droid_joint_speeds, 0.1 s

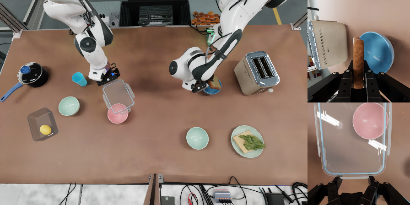R joints 13 0 18 -138 0 140 4, 418 -267 154, 2 1 -100, 47 -88 0, 69. L joints -6 28 -38 -115 42 89 -76, 403 363 139, -13 75 -65, 11 -64 -76, 20. Camera 859 21 1038, -32 -2 -95, 0 100 -2

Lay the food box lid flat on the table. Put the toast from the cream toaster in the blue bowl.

[0.31, 0.36, 0.21, 0.38, -0.22, -0.05, 0.67, 0.67, -0.02, 0.09, 0.03, 0.01, 0.05, 0.05, -0.05, 0.78]
